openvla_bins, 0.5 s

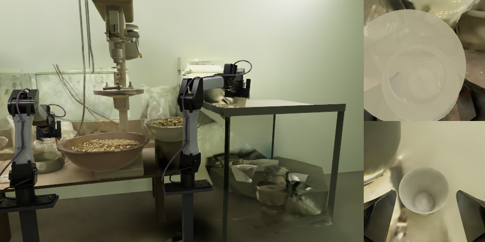R 334 -140 1377, 57 6 82, 81 9 -57, 87. L -764 105 1427, -26 32 91, 95 -8 30, 73. Camera 474, -1 -98 -18

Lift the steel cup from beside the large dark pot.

130 129 131 128 128 128 88 128 132 128 128 128 128 96
